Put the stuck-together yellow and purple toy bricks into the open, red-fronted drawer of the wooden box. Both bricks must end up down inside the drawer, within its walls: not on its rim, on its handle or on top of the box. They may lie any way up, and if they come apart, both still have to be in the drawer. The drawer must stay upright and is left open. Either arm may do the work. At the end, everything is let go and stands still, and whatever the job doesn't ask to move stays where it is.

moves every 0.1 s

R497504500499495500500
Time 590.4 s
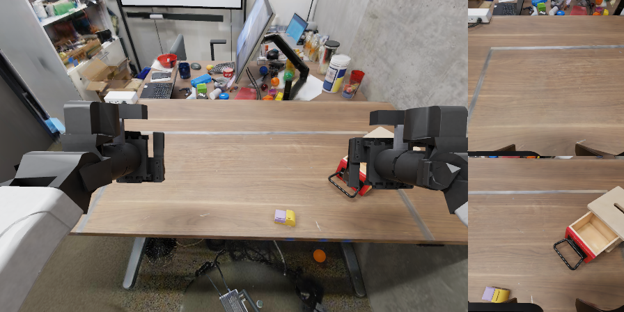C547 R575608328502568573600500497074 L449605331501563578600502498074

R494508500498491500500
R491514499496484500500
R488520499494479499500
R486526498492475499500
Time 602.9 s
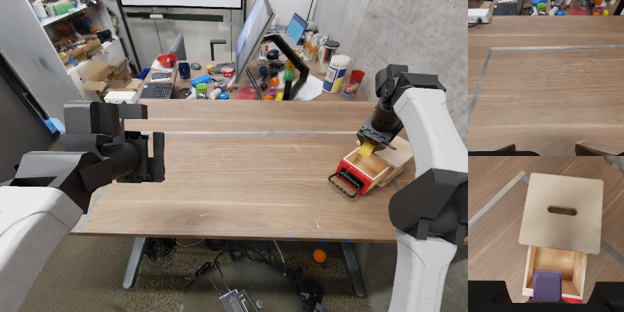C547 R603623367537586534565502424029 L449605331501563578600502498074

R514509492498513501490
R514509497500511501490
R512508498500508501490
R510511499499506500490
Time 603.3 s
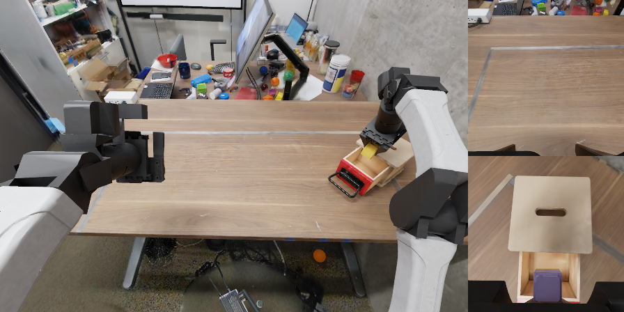C547 R605625367540586531558503419029 L449605331501563578600502498074

R507511501499504500490
R506512502
R505514502
R505514502
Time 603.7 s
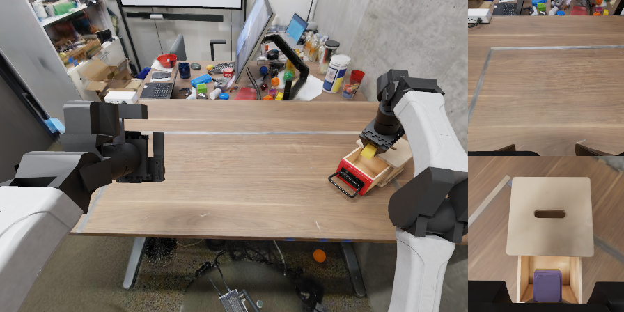C547 R606627368541586531557503418029 L449605331501563578600502498074

R505514502
R505512500
R505511498498502501490
R504510497497502501490
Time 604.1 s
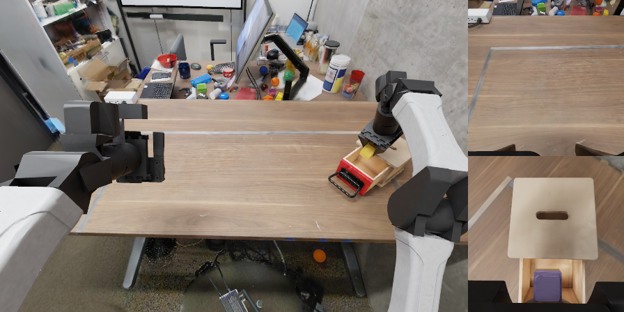C547 R606628369541586532557503418029 L449605331501563578600502498074

R504509496497502501490
R504508496498502501490
R504504495
R504502495
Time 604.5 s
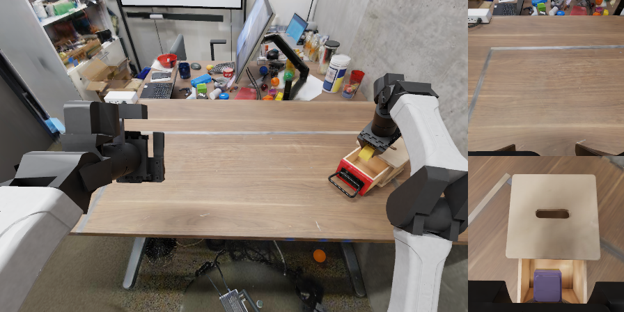C547 R606630370541586531557502418029 L449605331501563578600502498074

R504501495
R504501495
R503499496
R502498497
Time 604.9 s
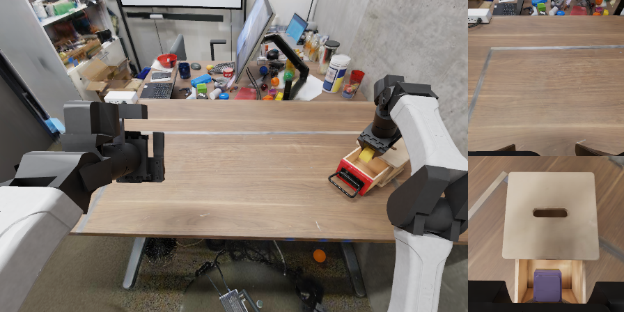C547 R607631369541587529557502418029 L449605331501563578600502498074

R502497497
R502497497
R502497497
R502497497
R502497497
R501496497
R501495498
R501495498
R501495498
R501496498
R501495498
R501496498
R500496498
R500496498
R502500498499500501490
R503505499
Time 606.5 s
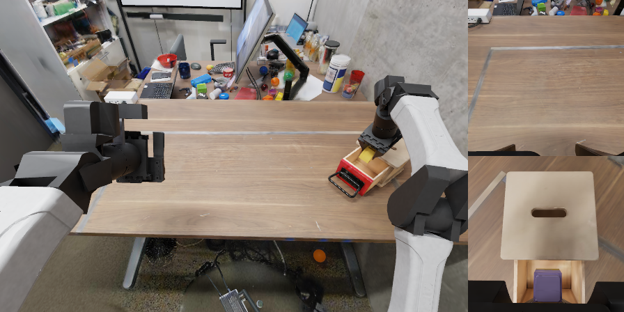C547 R607631369541587529556501417029 L449605331501563578600502498074

R505513502
R506521506498501501490
R505530508
R503536509500500501490
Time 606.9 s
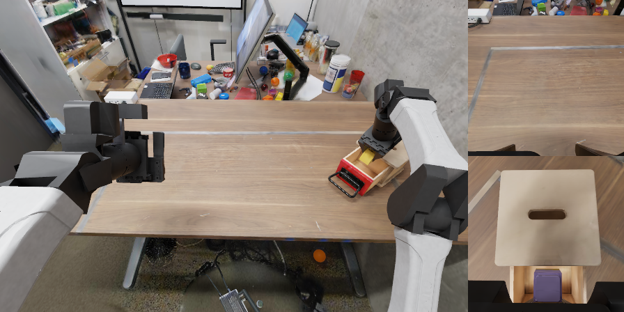C547 R609636370541587528555501417029 L449605331501563578600502498074

R502540506
R501539502500500501490
R503522505503500500490
R507508512506499499490
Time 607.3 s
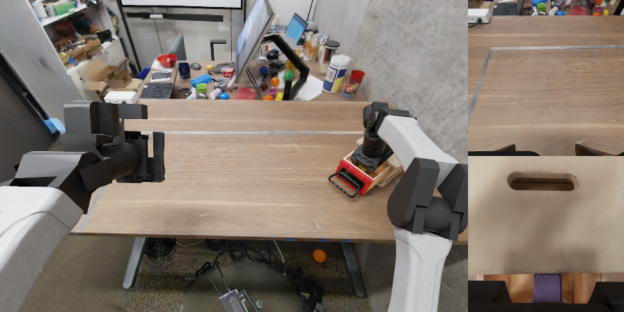C547 R609652368539589521555496417029 L449605331501563578600502498074

R508504512506499499490
R507506508504499500490
R505508503
R503509501499499501490
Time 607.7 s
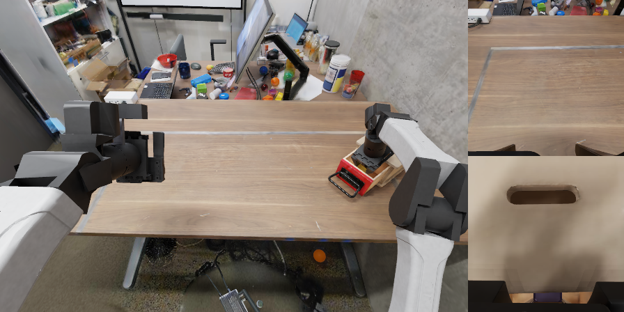C547 R612654370541588525554499416029 L449605331501563578600502498074

R501507500499498501514
R499505500499498501514
R499505500499498501513
R499505500
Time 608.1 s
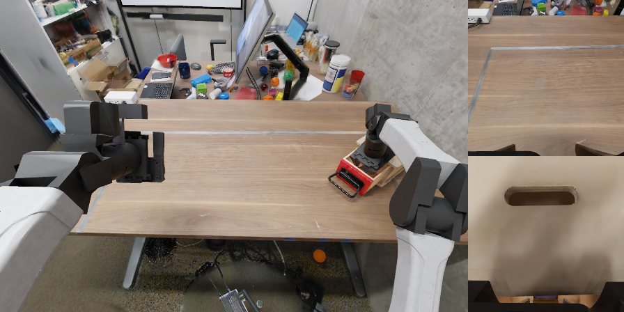C547 R612654370541588525553499416041 L449605331501563578600502498074

R499505500
R499505500
R499505500
R499505500
R498501496497498501500
R498496493495498502500
R498486492494498502500
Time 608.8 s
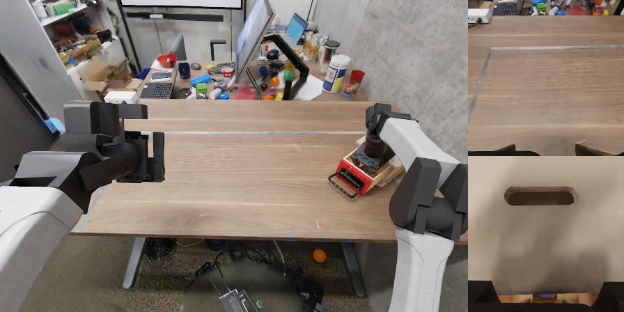C547 R612653370541588524554499416040 L449605331501563578600502498074

R498477491494498502500
R497467494498499500500
R496461495500500499500
R487456489501500496534
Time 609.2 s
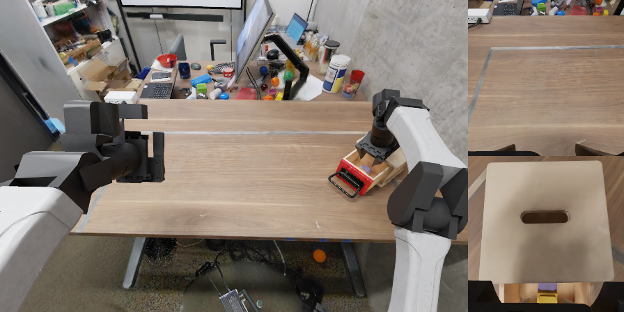C547 R612641372542587527554501416047 L449605331501563578600502498074

R477450483503501492534
R474462478501501493521
R472466481502499495500
R479471489504499496500
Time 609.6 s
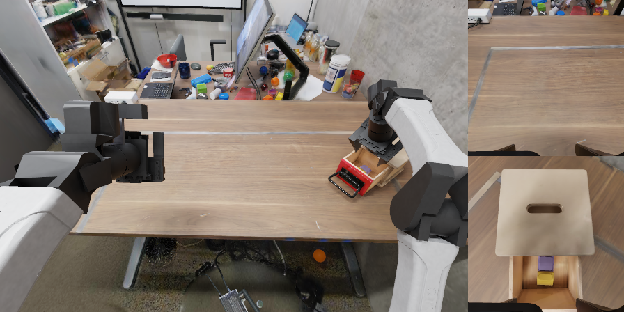C547 R605632367546584528555498416074 L449605331501563578600502498074

R488480491503500497500
R492486493502501498500
R493487494502501498500
R492485493503501498500
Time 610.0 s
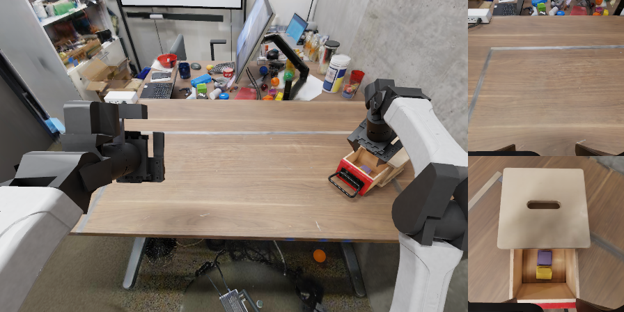C547 R604631365547584527554497416074 L449605331501563578600502498074

R489483493503500498500
R488481494504499499500
R490481497504499499500
R493484498504500499500
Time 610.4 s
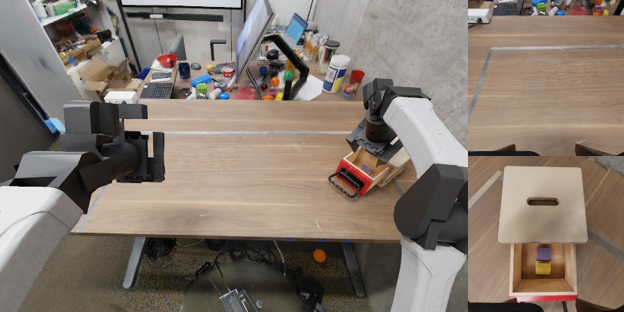C547 R602629363548583528555497416074 L449605331501563578600502498074

R495487499503500499500
R495488499
R495488498
R495488499
R495488498
R495488498
R495488499
R495488498
R495488498
R495488498
R495488499
R495488499
R495489499
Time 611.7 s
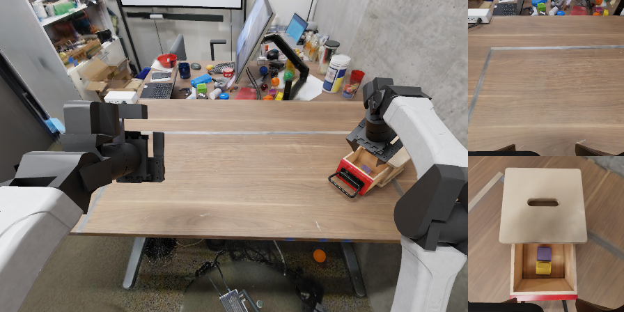C547 R602629363548583528555497416074 L449605331501563578600502498074

R496490498
R496490498
R496490498
R496490499
R496491499
R496491499
R496491499
R496491499
R496491499
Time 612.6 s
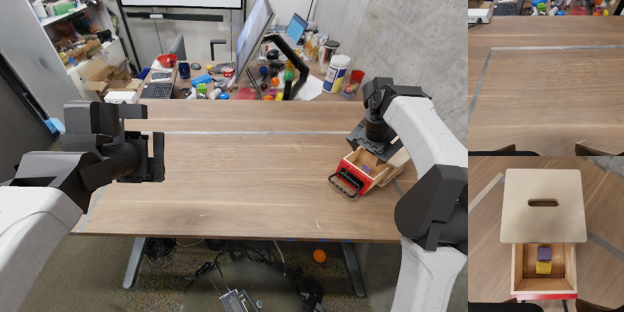C547 R602628363548583529555497416074 L449605331501563578600502498074

R497492499
R498493499
R498494499
R498494499
R498494498
R498494499
R498494499
R498494499
R498494498
R498494499
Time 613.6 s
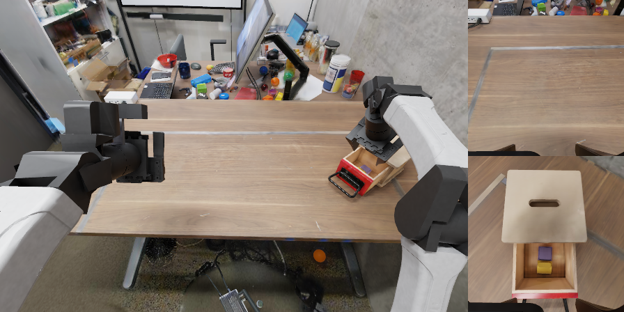C547 R601627363548583529555498416074 L449605331501563578600502498074

R498495499
R499496499
R499496499
R499496499
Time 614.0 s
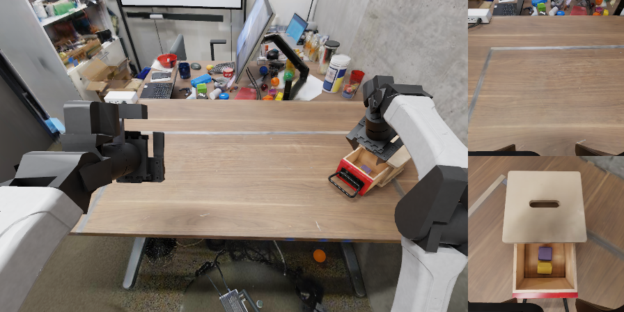C547 R601627363548582530555498416074 L449605331501563578600502498074

done
